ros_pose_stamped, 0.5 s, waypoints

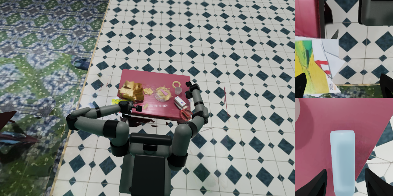R 542 -342 24, 19 8 -98, 38 -92 0, 45. L 304 176 129, 0 1 -100, -100 3 0, 89. Camera -152 16 1259, 47 1 -88, 6 -100 2
right_pose: {position: {x: 0.5425, y: -0.3415, z: 0.0241}, orientation: {x: -0.976, y: -0.194, z: -0.102, w: 0.022}}
right_gripper: {position: 0.0454}
left_pose: {position: {x: 0.3045, y: 0.1758, z: 0.1288}, orientation: {x: -0.696, y: 0.718, z: 0.003, w: 0.001}}
left_gripper: {position: 0.0891}

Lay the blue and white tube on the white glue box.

right_pose: {position: {x: 0.5432, y: -0.3409, z: 0.0156}, orientation: {x: -0.976, y: -0.194, z: -0.099, w: 0.018}}
right_gripper: {position: 0.0173}
left_pose: {position: {x: 0.3046, y: 0.1758, z: 0.1288}, orientation: {x: -0.696, y: 0.718, z: 0.003, w: 0.001}}
